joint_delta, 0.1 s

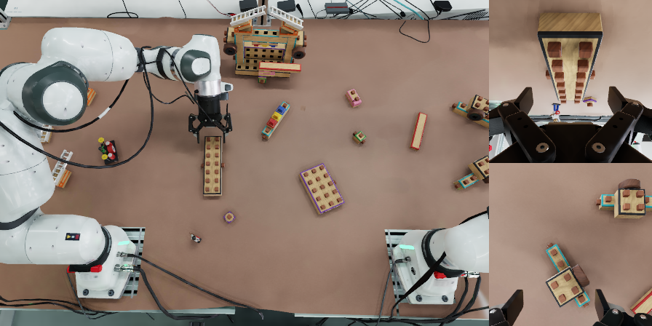R joints 7 24 -39 -102 4 114 119, 514 -837 208, -22 -10 -97, -47 88 1, 83. L joints 1 45 -37 -100 -1 101 -37, 359 186 75, -71 -2 -71, 3 -100 0, 88. Camera -49 58 1044, 33 1 -95, 1 -100 -1

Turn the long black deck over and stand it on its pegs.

R501500500499500501500499 L502497499470499526501501
